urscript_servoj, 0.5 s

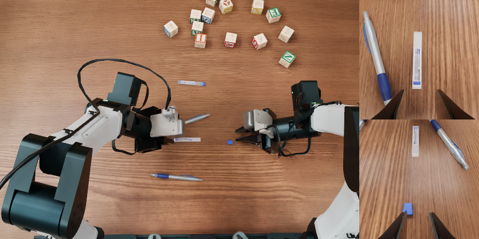R joints 1 111 45 -21 -58 -88, 274 -109 28, 2 84 -54, 100 -2 -1, 22. L joints -16 101 48 -27 38 71, 270 74 39, -1 -63 -77, -100 -1 2, 29. Camera 30 54 898, 32 -1 -95, -1 -100 0
servoj([0.0135, 1.9399, 0.7799, -0.3694, -1.0139, -1.5282]) # right
rq_move(195) # right
servoj([-0.2746, 1.7604, 0.8420, -0.4625, 0.6581, 1.2386]) # left
rq_move(176) # left

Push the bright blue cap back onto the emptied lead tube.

servoj([0.0299, 1.9364, 0.7507, -0.3508, -1.0139, -1.5155]) # right
servoj([-0.2746, 1.7633, 0.8420, -0.4620, 0.6547, 1.2403]) # left
rq_move(173) # left
